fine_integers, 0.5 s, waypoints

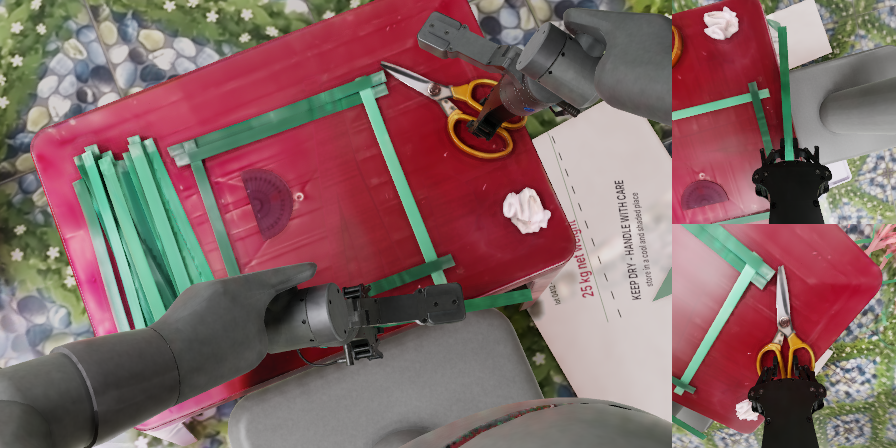R 422 -256 18, 16 14 -98, 63 -78 -1, 28. L 218 -16 31, -8 -33 -94, -98 20 1, 14. Camera 164 55 1179, 16 -6 -98, -36 -93 0
42248,-25572,1809,-28763,-10127,-3004,2761,21836,-1619,3125,18014,-22123,3066,1438

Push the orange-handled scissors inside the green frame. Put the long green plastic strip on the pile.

42248,-25572,1809,-28763,-10126,-3007,1182,23896,2366,6961,19484,-21025,3465,870
